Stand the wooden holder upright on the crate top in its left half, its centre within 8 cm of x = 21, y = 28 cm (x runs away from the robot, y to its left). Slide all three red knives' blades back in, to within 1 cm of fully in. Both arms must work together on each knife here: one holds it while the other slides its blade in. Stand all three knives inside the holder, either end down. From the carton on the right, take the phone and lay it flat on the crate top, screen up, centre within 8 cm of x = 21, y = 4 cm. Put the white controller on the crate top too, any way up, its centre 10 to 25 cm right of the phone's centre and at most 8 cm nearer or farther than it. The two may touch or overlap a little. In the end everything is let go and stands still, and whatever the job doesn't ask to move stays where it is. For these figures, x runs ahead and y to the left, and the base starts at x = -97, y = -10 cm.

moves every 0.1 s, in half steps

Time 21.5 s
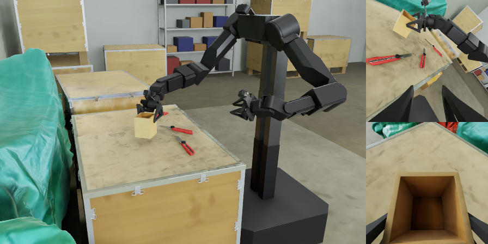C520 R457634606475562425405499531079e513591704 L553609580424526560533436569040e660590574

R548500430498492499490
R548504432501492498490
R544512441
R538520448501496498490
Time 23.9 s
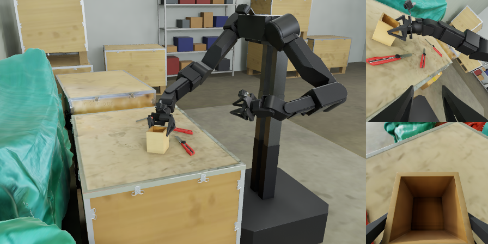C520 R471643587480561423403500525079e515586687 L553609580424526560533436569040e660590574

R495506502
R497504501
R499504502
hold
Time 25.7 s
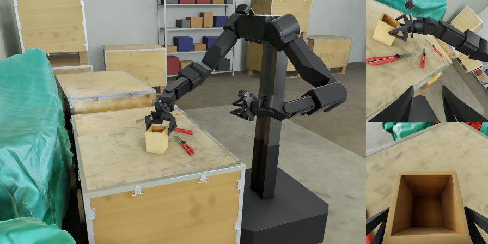C520 R471642589479563425403499526099e515588691 L553609580424526560533436569040e660590574

R512470538
R516460546e500532577
R517452542495498502500e499526574
R517460547498496506460
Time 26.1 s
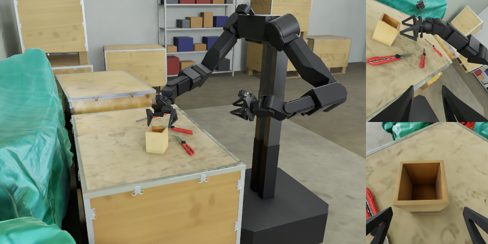C520 R472636599478563425404500528092e515593704 L553609580424526560533436569040e660590574

R521472548496500501460
R517492559496504499467
R505500570500506500488
R502504573500508500500
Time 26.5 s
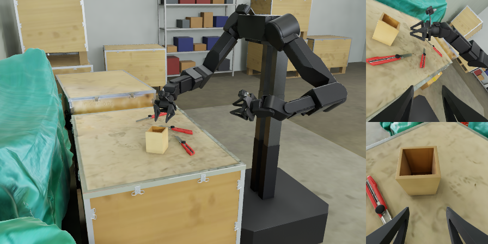C520 R473635611476563427405499531051e518598716 L553609580424526560533436569040e660590574

R503504569498508499500
R506506568499506497500
R505508570501506498500
R500506572500508500500
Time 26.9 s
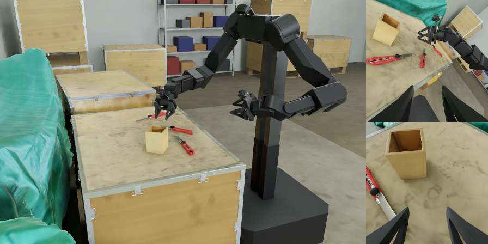C520 R472637625472564429407500536052e522601728 L553609580424526560533436569040e660590574

R504506572501508498500
R506508572501508498500
R505506570500508500500
R502508571501508498500
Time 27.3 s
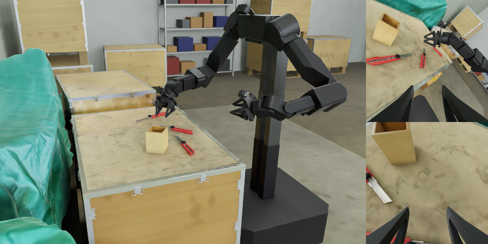C520 R472639639468565432409500542052e526602740 L553609580424526560533436569040e660590574

R504508572499508497500
R502508573501508498500
R504510573501508498500
R502508571500508500500
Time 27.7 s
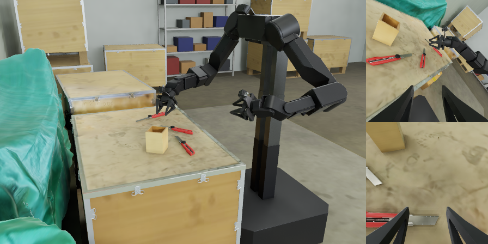C520 R471641654464567435412500548052e530602750 L553609580424526560533436569040e660590574

R505508570500508500500
R504508572501508498500
R504508572501508498500
R502508573501508498500
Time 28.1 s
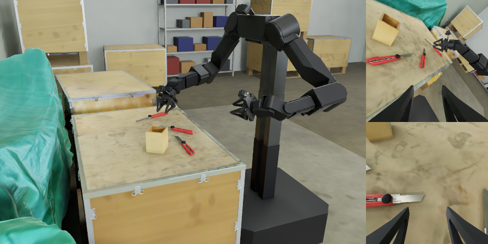C520 R470642668461568438415501553052e535600760 L553609580424526560533436569040e660590574

R502508571501508498500
R502510571503508499500
R504510572503506499500
R504510572501508498500
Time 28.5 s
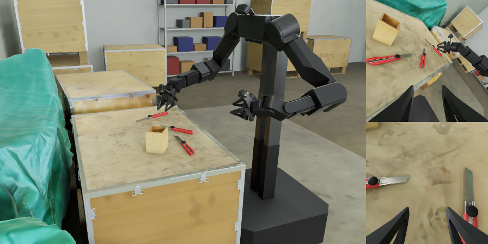C520 R470644682458569441419500558052e539596769 L553609580424526560533436569040e660590574

R502510573501508498500
R504510572501508498500
R502510571503508499500
R504512573503508499500
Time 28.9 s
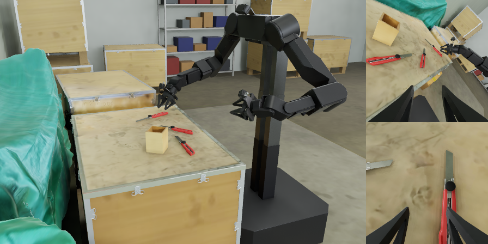C520 R469646697455570445423500563052e543593777 L553609580424526560533436569040e660590574

R503510565501506498500
R503510546
R501514539503504499500
R502520537501506498500
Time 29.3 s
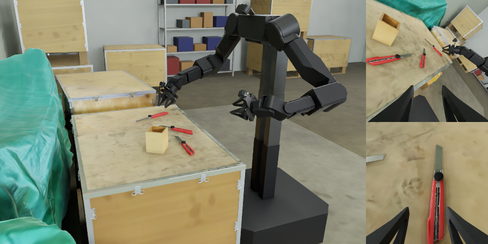C520 R469646704453569445424499565052e545590781 L553609580424526560533436569040e660590574

R504526542503506497500
R503524533504506495500
R503522520
R504524514
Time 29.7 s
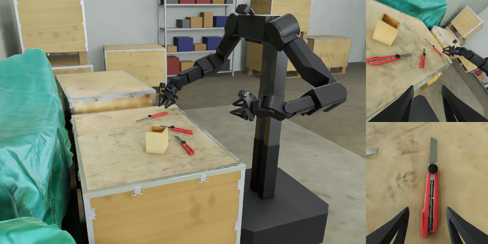C520 R469648708452570447425499567052e546589782 L553609580424526560533436569040e660590574

R504530514
R506532513
R507528511
R509528505
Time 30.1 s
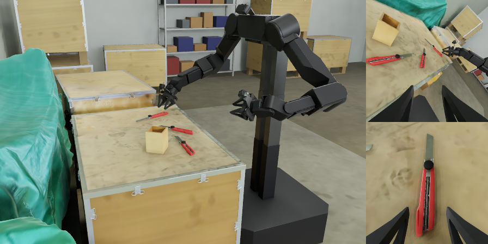C520 R468650710451570447426499567052e546589782 L553609580424526560533436569040e660590574

R508528503
R511528500
R511522500
R509518499
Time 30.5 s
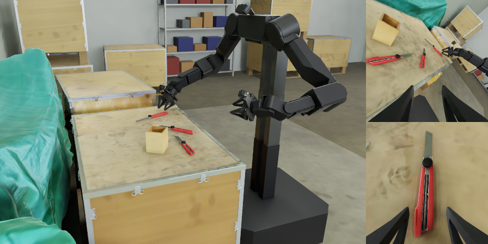C520 R468652710451570448426499568052e546589782 L553609580424526560533436569040e660590574

R509516499
R509516499
R510516497
R507514498
R504510499
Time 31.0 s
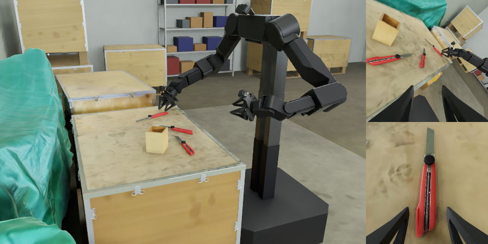C520 R468653710452570448426500568052e546590782 L553609580424526560533436569040e660590574

R502506501
hold
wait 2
R504506499
R508512501
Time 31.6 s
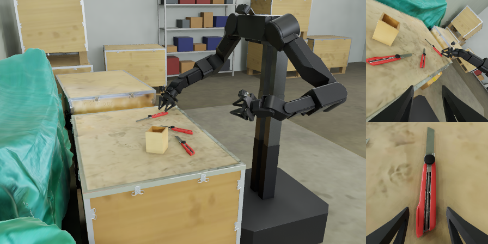C520 R469654710452570448426500567052e546590781 L553609580424526560533436569040e660590574

R509522503
R509528503
R505528504
R503526503
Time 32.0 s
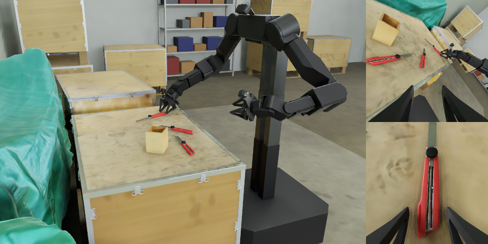C520 R470658710452570447426500567052e547591781 L553609580424526560533436569040e660590574

R501522503
R499514502
R497506501
R498506499
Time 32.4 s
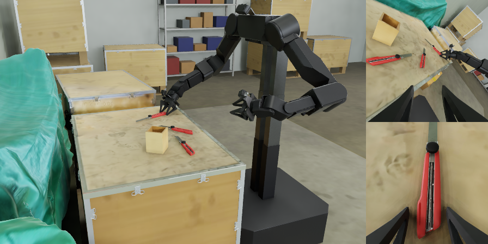C520 R470659710452570447426500567052e547592780 L553609580424526560533436569040e660590574

R497506501
R498506499
R498506499500500500464
R498504499500500500464
R501500504501500498477 L495502507
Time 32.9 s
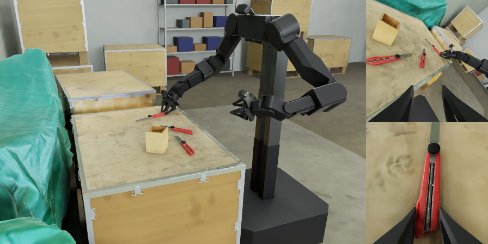C520 R470659710452570447426500567031e547592780 L553609580424526560533436569040e660590575

R498498506503500499485 L490500511
R498500506503502499485 L480498527
R498500506500500500485 L472496543
R498492506 L464488553501504503500
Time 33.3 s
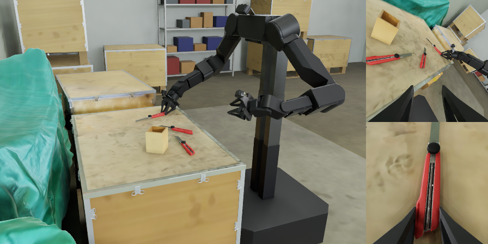C520 R470659710452570447426500567031e547592780 L549610583424528559530435570040e659592576

R498486506 L460486552
R501472503 L460486552
R504456499 L462486554499504504500
R516450484493496508490 L462488554
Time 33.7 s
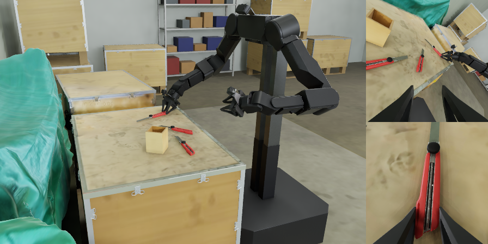C520 R472658710454572448426501567031e548591781 L543609592425529559530436570040e654597578

R520444467485494514490 L462484554
R533450450479492516490 L462484554
R540456446477492517490 L464486555501504503500
R544460441475490517490 L462486552
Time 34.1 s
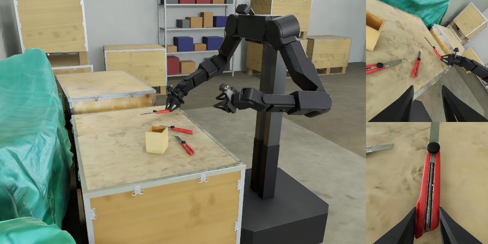C520 R479652703450561438423502564031e553592783 L536608600425530559530435570040e648602581

R546462436475490517490 L460484552
R544460437477492517490 L462484554501504503500
R547458438476492515490 L462486554501506503500
R549460439476490515490 L462486552499506504500
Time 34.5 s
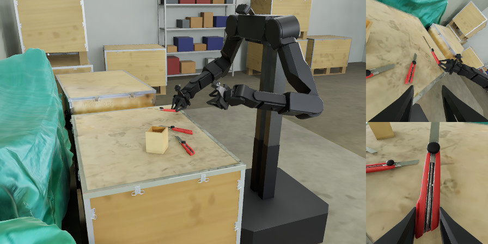C520 R487648693448546428420503560031e559596781 L529607609426530560531436570040e641607583

R549460439477490517490 L463486551
R550462437476490515490 L464486553
R554464437474490514490 L464484555
R553464440476490515490 L462484552
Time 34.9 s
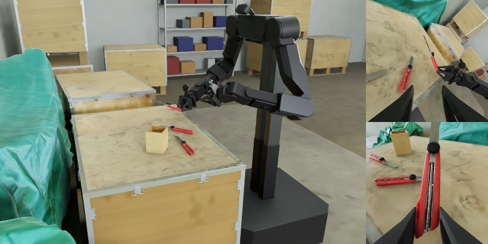C520 R496644682448529420416503555031e563600778 L522606617426530560531436570040e633611587

R553466440476490513490 L462484552
R553464440476490515490 L462486552502504501500
R550464442476490515490 L464486553
R552464444476492513490 L463484551
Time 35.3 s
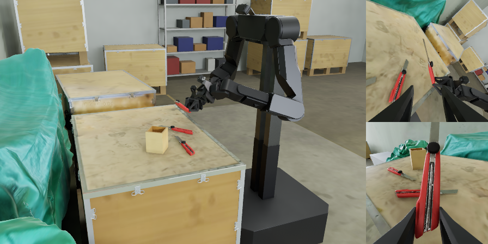C520 R506640672451512414413502549031e567604773 L515605626427531561531435570040e624615592

R552464444478492513490 L463486551
R549466445478492513490 L464494549
R546466448476492513490 L462500546499504502500
R532472465481494510490 L463514540
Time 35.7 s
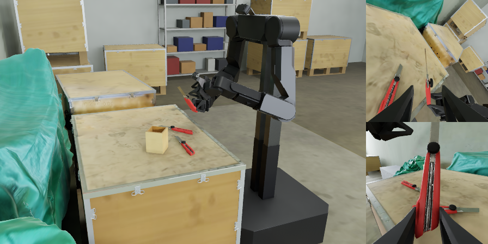C520 R515635661456495410410500544031e570608768 L509604634427530562533436570040e617617596

R521484478490496505490 L464516536
R507492492 L476514525
R503494499 L481514523
R499494502 L483514519
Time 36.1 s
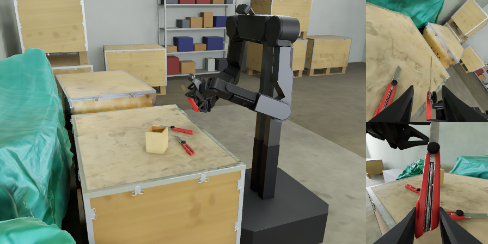C520 R517634659457492410410501543031e571609767 L505606638427530562532436570040e613618599

R499494502 L483514524
R499494502 L490512522
R499496502 L496512518
R499496502 L498512516
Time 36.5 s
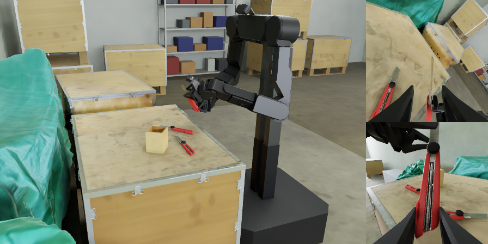C520 R517634659457492410410501543031e571609767 L503608641427530562533436570040e611619600

R499496502 L501516515
L503516516
L504516514
L505514515
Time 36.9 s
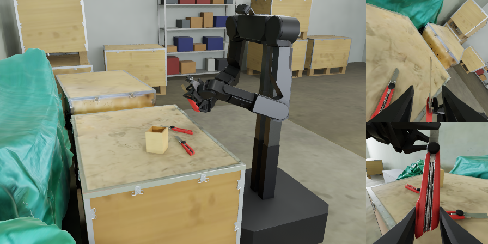C520 R517634659457492410410501543031e571609767 L503608642427529562533437570040e611619601

L506514513
L505512510
L503512510
L504512508
L504510508
